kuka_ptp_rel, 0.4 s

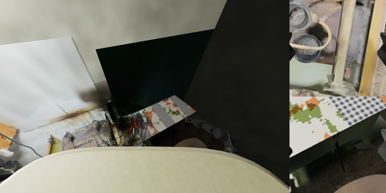R joints -100 77 102 -98 24 46 -12, 588 -421 117, 72 0 -70, -1 -100 -1, 78. L joints -75 -81 36 -92 -35 95 105, 191 628 39, 18 -25 -95, -81 -59 0, 77. Torso joints 400. Base. Camera 115 -1 905, 68 0 -73, 0 -100 0

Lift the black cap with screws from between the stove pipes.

SET_base({forward 18.5, left 6.1, turn_left -1.38})
